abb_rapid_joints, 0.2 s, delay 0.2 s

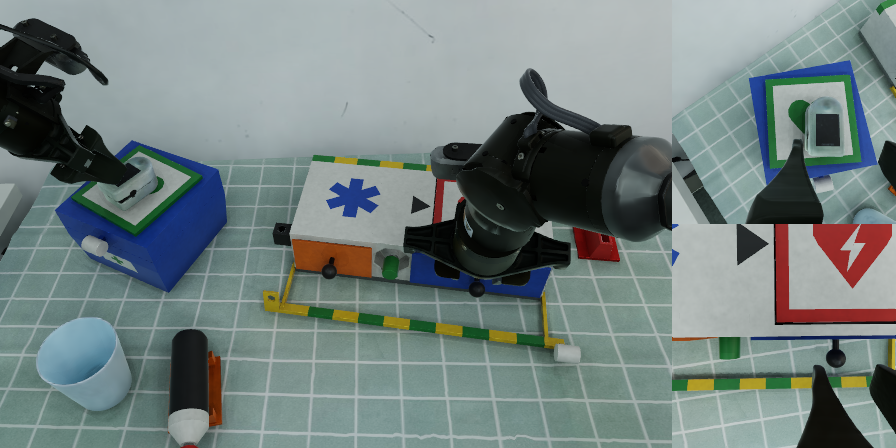R joints 37 109 -75 -19 51 52, 360 -101 88, 35 -9 -93, -19 -98 2, 34. L joints 11 108 -92 -25 61 55, 450 292 175, 39 -32 -87, -63 -78 1, 61. Camera 10 22 557, 66 3 -75, 0 -100 -4
T_ROB_R: MoveAbsJ [37.3,108.5,-75.3,-18.9,50.6,52.2], vmax, fine, tool0;
T_ROB_R: g_MoveTo 33.5;
T_ROB_L: MoveAbsJ [10.6,108.3,-91.6,-24.9,60.7,54.8], vmax, fine, tool0;
T_ROB_L: g_MoveTo 60.8;

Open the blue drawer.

T_ROB_R: MoveAbsJ [36.3,107.2,-72.6,-17.7,48.6,50.7], vmax, fine, tool0;
T_ROB_R: g_MoveTo 34.3;
T_ROB_L: g_MoveTo 61.6;
